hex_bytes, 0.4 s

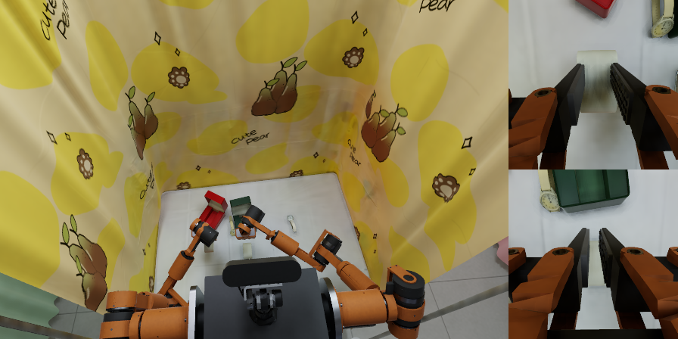R -72 1381 563, -2 96 29, 100 0 8, 9. L -251 1365 544, -2 98 21, 100 0 8, 26. Camera 1481, -2 82 57, 100 3 0

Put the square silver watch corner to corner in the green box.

8C97EF7AA8058047FECE9800800800800800800C8F
